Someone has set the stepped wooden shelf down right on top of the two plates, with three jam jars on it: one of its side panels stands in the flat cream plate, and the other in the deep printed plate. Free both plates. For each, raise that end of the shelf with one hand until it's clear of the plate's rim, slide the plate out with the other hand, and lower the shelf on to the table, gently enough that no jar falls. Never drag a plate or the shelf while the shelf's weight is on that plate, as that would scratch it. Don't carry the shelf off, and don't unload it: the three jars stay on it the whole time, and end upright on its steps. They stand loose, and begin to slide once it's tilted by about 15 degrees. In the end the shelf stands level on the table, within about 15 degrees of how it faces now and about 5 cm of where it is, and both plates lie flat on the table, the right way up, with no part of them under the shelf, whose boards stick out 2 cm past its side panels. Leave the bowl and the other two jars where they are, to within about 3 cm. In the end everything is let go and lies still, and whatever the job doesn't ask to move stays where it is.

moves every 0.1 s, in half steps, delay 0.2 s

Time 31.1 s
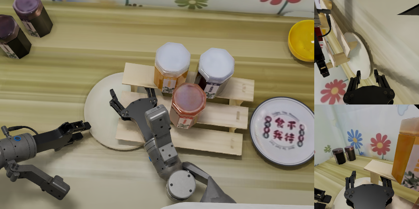C572 R483694327455500590589505544070e576666228 L456717304565564540446577465039e393628214

R502474504504500506500 L500508500502498498500
R504474504504500506500 L502508500
R502476504504500506500 L502508500504500498495
R502480504504500506500 L502508500504500498495
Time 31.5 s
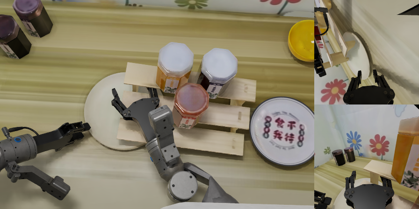C572 R484693327456499590590506544070e578666229 L456718305566563541447578466034e394629214

R500484504 L500506500502498498495
R500486504 L502504500
R500486504e507496512
R500486504e507496514
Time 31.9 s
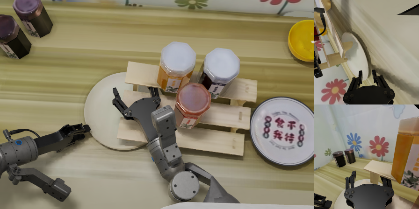C572 R484692327456498590589508544070e578665229 L456719304566561543448579467029e394630213

R498488504
R498492502
R498492500
R498494500
